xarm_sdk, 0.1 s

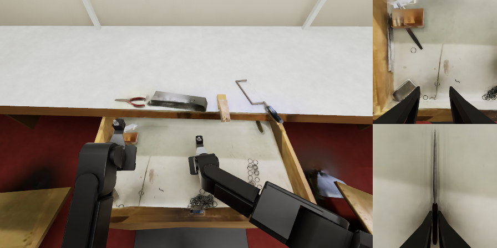R 415 -34 21, 25 3 -97, 14 -99 0, 8. L 383 213 196, 26 0 -96, 0 -100 0, 41. Base. Camera 219 24 710, 49 0 -87, 0 -100 0
right.set_servo_cartesian([415.1, -33.8, 20.7, 179.8, -14.8, 7.8])
right.set_gripper_position(72)
left.set_servo_cartesian([382.7, 212.8, 195.9, -179.9, -15.3, 0.1])
left.set_gripper_position(344)
base.move(0.0, 0.0, 0.0)

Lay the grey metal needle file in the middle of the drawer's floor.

right.set_servo_cartesian([415.0, -32.8, 20.4, 179.9, -14.8, 7.9])
right.set_gripper_position(206)
left.set_servo_cartesian([382.6, 212.8, 195.7, -179.9, -15.3, 0.1])
left.set_gripper_position(343)
